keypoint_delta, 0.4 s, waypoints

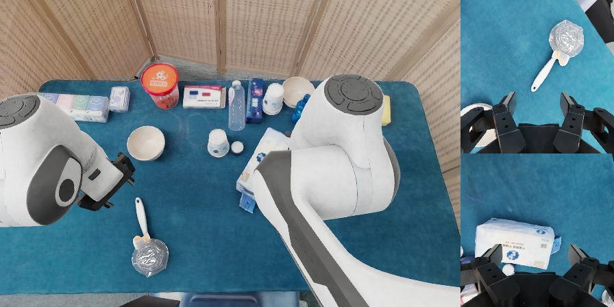R 154 607 190, 1 100 1, -34 1 -94, 85. L -259 645 149, 8 99 -11, -61 -4 -79, 58. Camera 854, 1 93 36, 100 -1 0

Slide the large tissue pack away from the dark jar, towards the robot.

R412566602515502489483499504 L483588529483497499525495451
